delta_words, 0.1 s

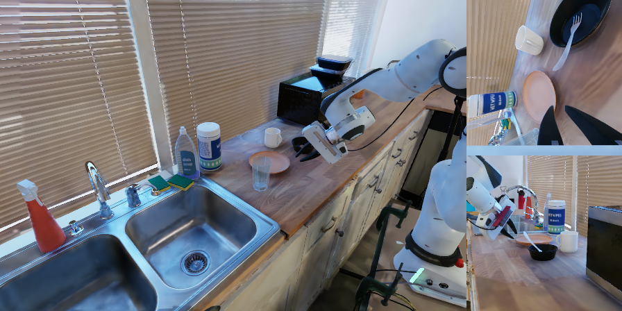R 297 610 973, -67 71 19, 69 70 -18, 26. Camera 878, -1 52 85, 100 1 0

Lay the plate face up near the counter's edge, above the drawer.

R left 11 down 6 away 4 cw 1 close 1
